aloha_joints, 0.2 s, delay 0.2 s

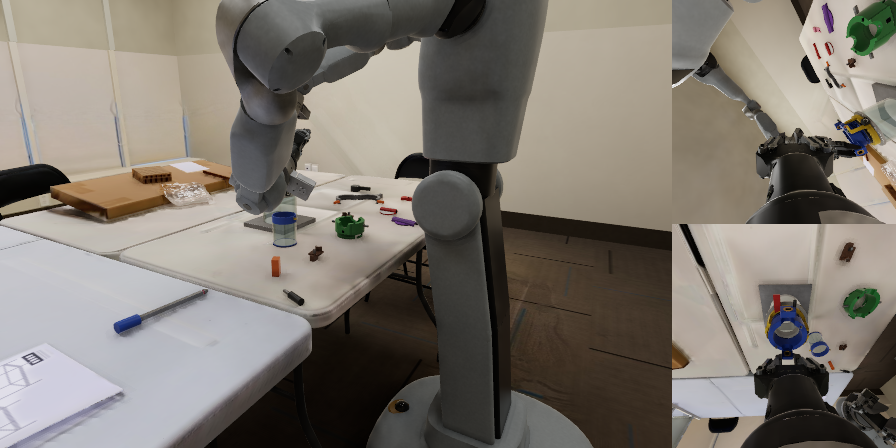R joints 29 68 -87 82 -113 28 34, 518 57 158, 2 50 -87, -100 4 0, 26. L joints 28 -19 59 -102 66 6 -59, 369 72 271, 27 -94 23, 56 -5 -83, 22. Camera -246 975 371, 49 -82 -29, -86 -51 0
[0.482, -0.325, 1.037, -1.780, 1.158, 0.101, -1.035, 0.22, 0.512, 1.192, -1.521, 1.429, -1.972, 0.483, 0.596, 0.25]

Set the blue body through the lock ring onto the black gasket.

[0.482, -0.325, 1.037, -1.780, 1.158, 0.101, -1.035, 0.23, 0.526, 1.201, -1.550, 1.428, -1.948, 0.463, 0.588, 0.00]
